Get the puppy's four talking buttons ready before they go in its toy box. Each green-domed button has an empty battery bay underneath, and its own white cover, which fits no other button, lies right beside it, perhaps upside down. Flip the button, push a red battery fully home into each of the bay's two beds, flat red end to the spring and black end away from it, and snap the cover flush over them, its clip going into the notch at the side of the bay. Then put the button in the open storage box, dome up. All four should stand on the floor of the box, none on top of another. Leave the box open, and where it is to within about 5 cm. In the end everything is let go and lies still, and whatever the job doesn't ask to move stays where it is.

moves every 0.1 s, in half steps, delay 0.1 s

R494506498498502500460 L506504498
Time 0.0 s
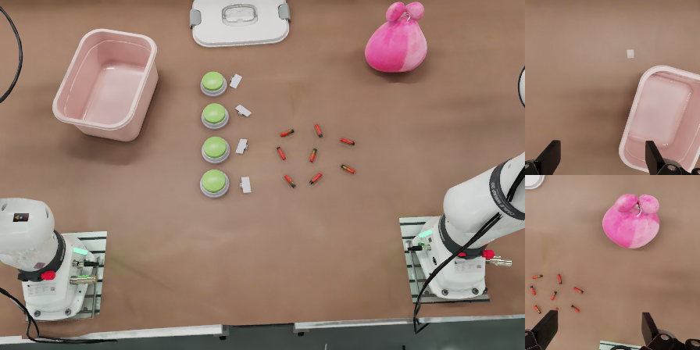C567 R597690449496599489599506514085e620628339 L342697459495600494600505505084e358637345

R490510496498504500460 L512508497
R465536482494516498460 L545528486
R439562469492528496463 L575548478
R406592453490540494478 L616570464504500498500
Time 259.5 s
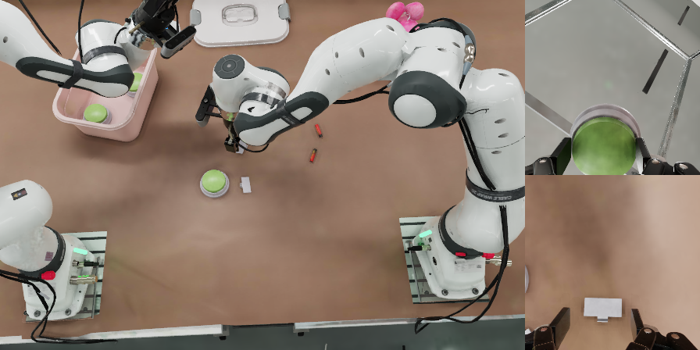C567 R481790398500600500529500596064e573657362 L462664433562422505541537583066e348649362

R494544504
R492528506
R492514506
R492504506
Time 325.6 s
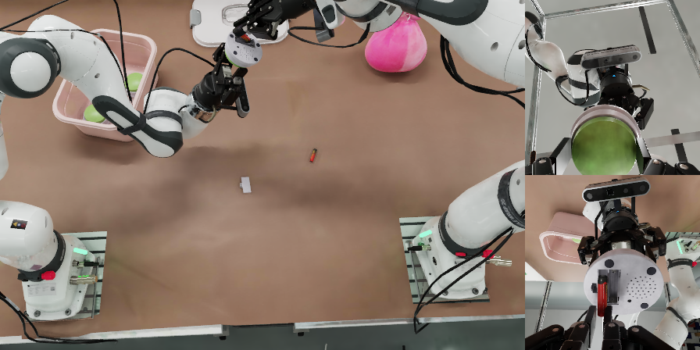C567 R485681407419558496505500400009e616627321 L488692402550414503480493598067e380665374

R502496494
R502494494
R502494494
R502496496
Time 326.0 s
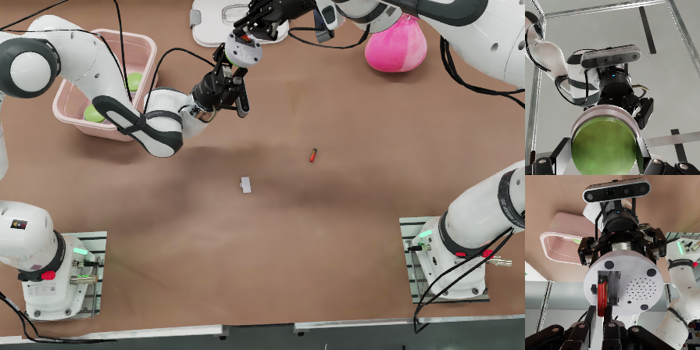C567 R485681407419558496505500400009e616627321 L488692402550414503481493598067e380665374

R502498496
hold
hold
hold
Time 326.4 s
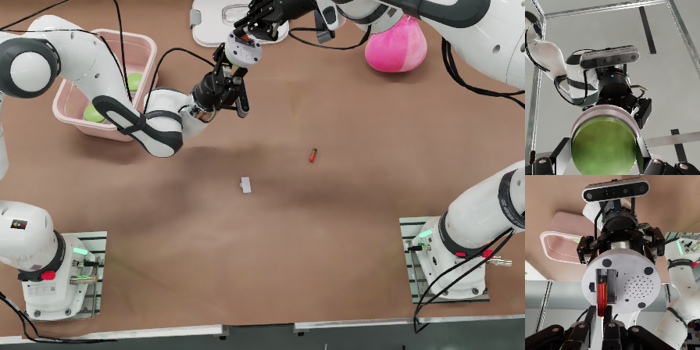C567 R485681406419558496505501400009e617627320 L488692402550414503481493598067e380665374

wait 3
R502500502
R504502502
R506504502
R508506500
R506506500
R504504498
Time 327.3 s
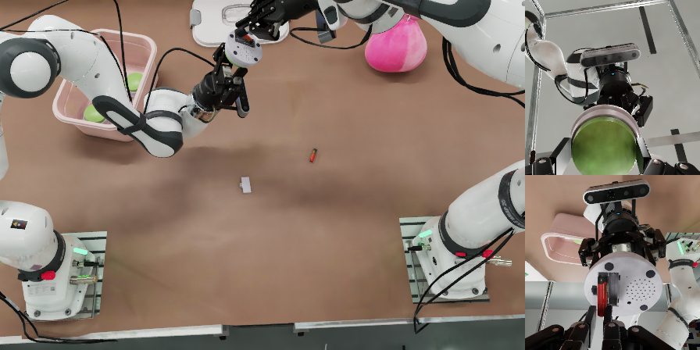C567 R486681407419558497504500400009e617627320 L488692402550414503481493598067e380665374

R504502498502496500514
R502500498502496500514
R502500498502496500514
R502500498500498500505
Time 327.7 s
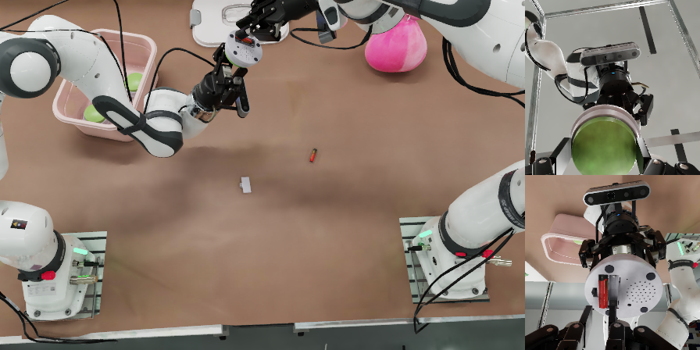C567 R486682407419558497505500400020e617627320 L488692402550414503481493598067e380665374

R502500494
R502500492
R502500490
R502500490498500500500
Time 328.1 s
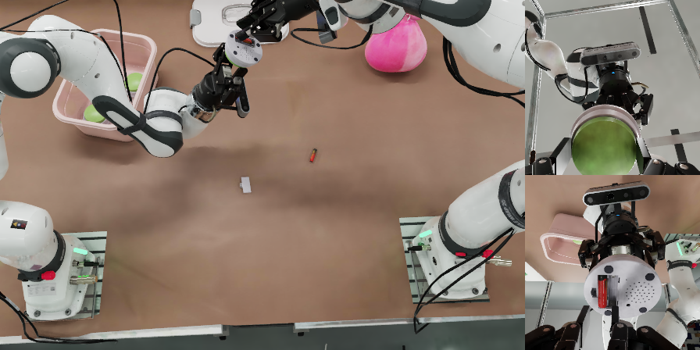C567 R486682407419558496505500400023e617627320 L488692402550414503481493598067e380665374

R500500492498502500477
R500500494498502500477
R500500498498502500479
R500500498498502500493
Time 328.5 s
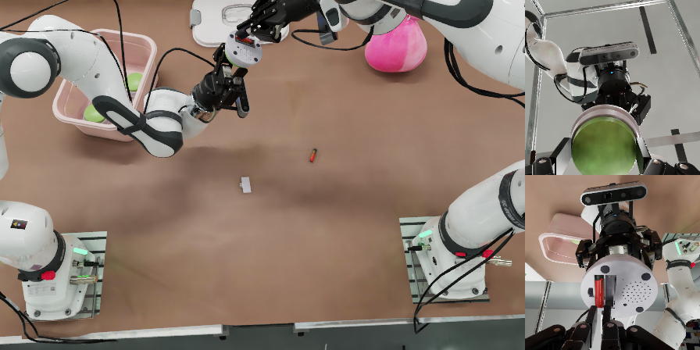C567 R487681406419558496505500400003e618627320 L488692402550414503481493598067e380665374

R498502500
hold
R496504500
R496506500
R496506500
R496504500
R496502502
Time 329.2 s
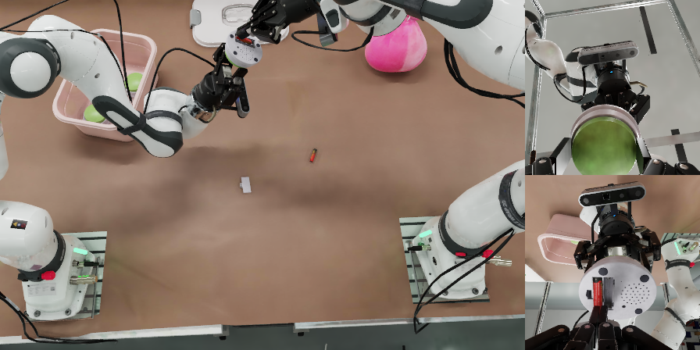C567 R487682405419558495505499400000e618627320 L488692402550414503481493598067e380665374

R496502502
R496502504
R496502504
R496502504
R496502504
R496502502
R496502502
hold
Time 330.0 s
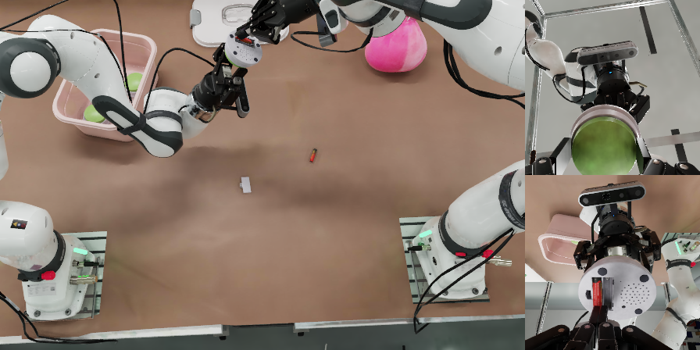C567 R486682405419558496505499400000e618627319 L488692402550414503481493598067e380665374

hold
hold
hold
hold
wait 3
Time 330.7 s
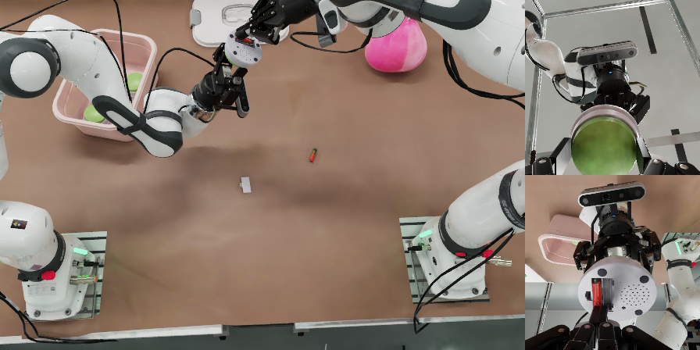C567 R486683405419558496504499400000e617627320 L488692402550414503481493598067e380665374

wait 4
R498500502
R496502502
R494506502
R490510500
R488514499
R488516499
R488516499
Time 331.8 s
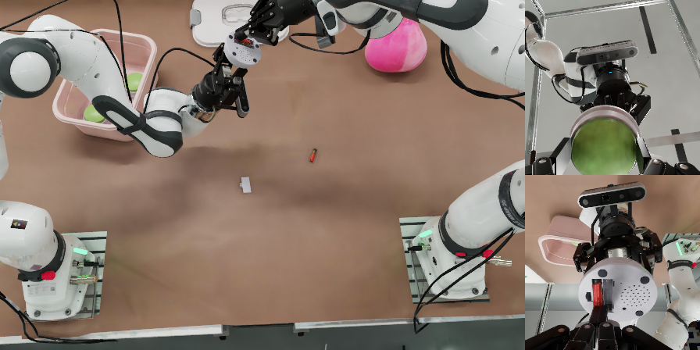C567 R486684406419558496504499400000e617627320 L488692402550414503481493598067e380665374

R488518499
R488518497
R488516497
R492512498
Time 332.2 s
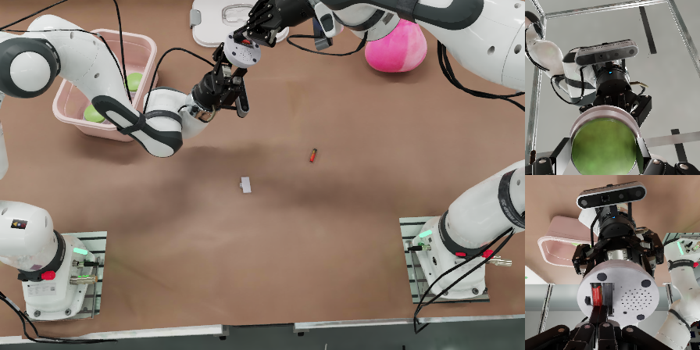C567 R485685406419558496503498400000e616627321 L488692402550414503481493598067e380665374

R492510498
R492510498
R492510498
R494510498
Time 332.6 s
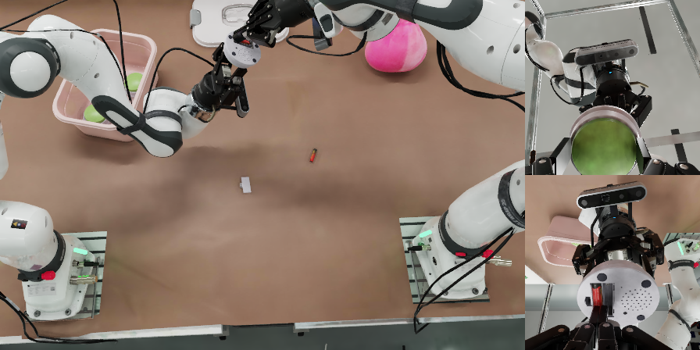C567 R484685406419558496503499400000e616627321 L488692402550414503481493598067e380665374

R494510496 L504500498
R494508496 L504498496
R494508496 L504498496
R494506496 L504496496
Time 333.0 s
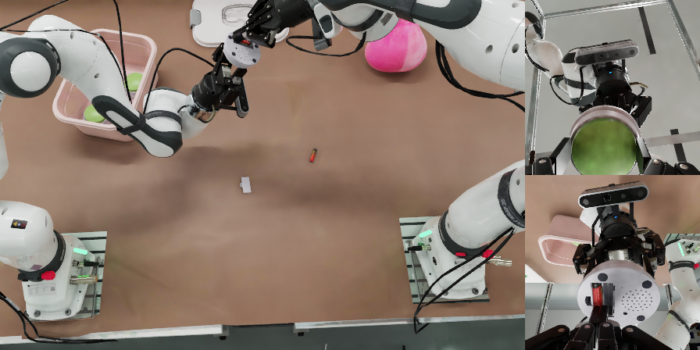C567 R484686406419558497504500400000e616627321 L488693402550414504481493598067e380665374

R494506496 L504496496
R496506496 L504496496
R496506496 L504496496
R496506496 L504496496
R496506496 L504496496
R496506496 L504496496
R496506496 L504496496
R496506496 L504496496
R500496496 L504496496
R506488496 L504496496
R516476497 L504496496
R528464497 L504496496
R554452499 L502498498500502500490
R580440502 L500500502498506500490
R596456503500494492531 L498506504486526501490
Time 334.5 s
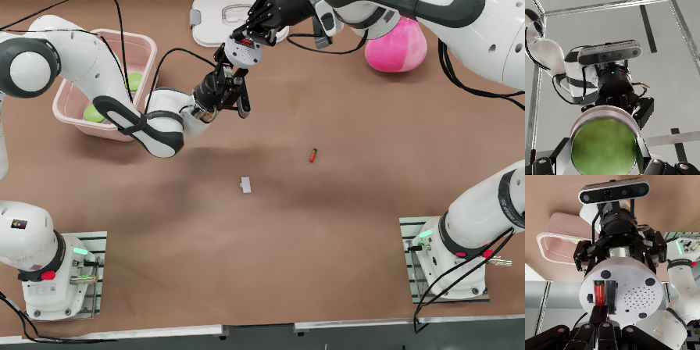C567 R485683406418557495505499400000e617627321 L489691401549413503481493598067e380665374

R604478499503490486531 L494508508474544501490
R611534487509478474530 L489510515456574500490
R615580478516468467517 L485512519442592499490
R622620470520458461506 L481512525434606499490
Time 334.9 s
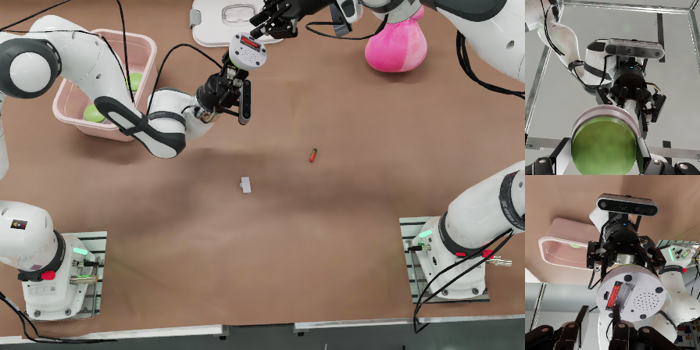C567 R495682407422561491512501401028e619627319 L491691398550413501506505600067e380665374

R628638468522452459500 L477514527428612499490
R628648468522450459500 L475518527424616496490
R624652470520448459500 L475520525422616496490
R614656467522448459500 L475522525422618496490
